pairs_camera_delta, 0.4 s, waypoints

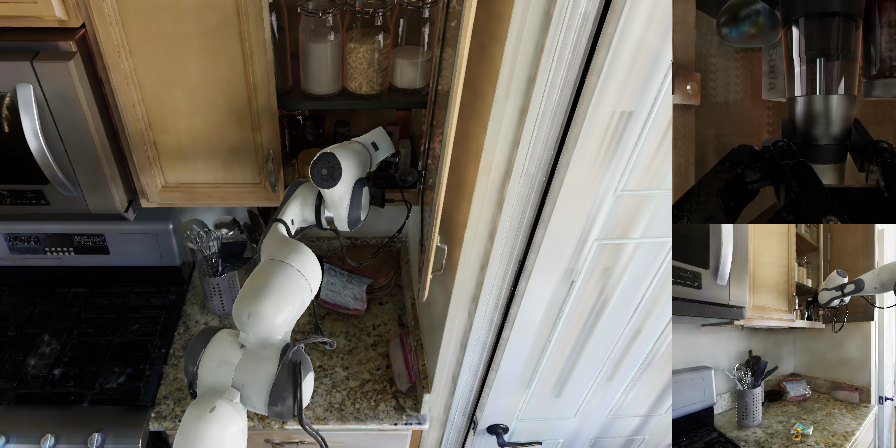R 121 -188 1266, 41 -25 88, -90 -29 34, 43. Camera 1290, 0 -77 -64

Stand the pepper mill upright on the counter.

position x=-4 y=-3 z=-26 rotation rx=-1.5 ry=+0.4 rz=+1.3 grip=-40
